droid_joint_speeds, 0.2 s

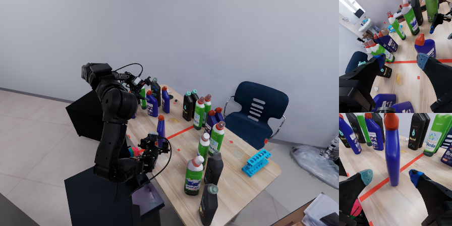R joints -33 29 -15 90 -2 21 34, 181 -69 127, 68 71 -18, 72 -69 0, 73. L joints 13 -73 7 110 -11 -34 -27, 256 110 284, 39 -87 -31, -82 -18 -54, 62. Camera -120 -639 784, 44 66 -60, 83 -55 0

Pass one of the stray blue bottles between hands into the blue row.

[0.00, 0.00, 0.00, 0.00, 0.00, 0.00, 0.00, 0.23, -0.66, -0.13, 0.65, -0.06, -0.02, 0.04, 0.01, 0.34]
